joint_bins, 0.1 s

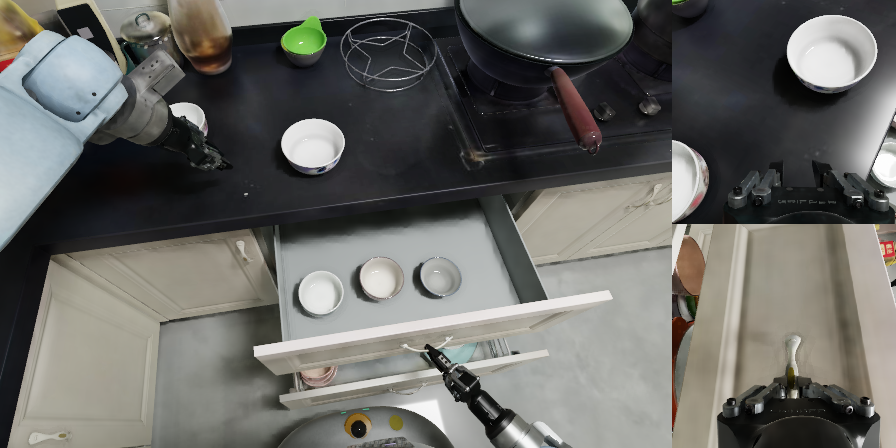R joints -127 42 29 125 -65 -1 33, 256 -167 -196, 85 50 -15, 17 0 99, 11. L joints 96 54 -67 -77 -80 38 52, 606 196 80, 30 -33 -89, -86 -49 -11, 32. Camera 139 51 625, 48 -7 -87, -14 -99 0

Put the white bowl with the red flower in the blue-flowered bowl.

128 128 128 128 128 128 128 0 135 135 133 151 128 127 140 78
